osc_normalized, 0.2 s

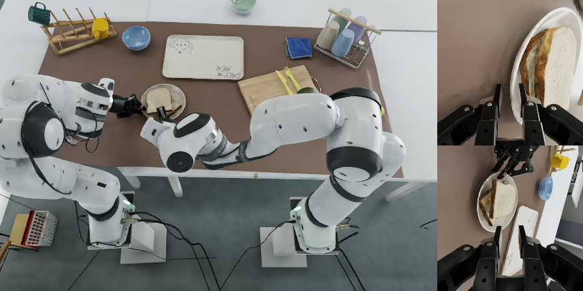R 262 180 196, 74 31 -59, 54 24 81, 24. L 394 315 25, 27 -59 -76, 32 -69 65, 24. Camera -289 -27 1125, 43 1 -90, 3 -100 1

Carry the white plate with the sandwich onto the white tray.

[-0.002, 0.000, -0.002, -0.011, 0.001, 0.000, 0.46, 0.001, -0.002, -0.010, 0.004, 0.001, -0.005, 0.46]
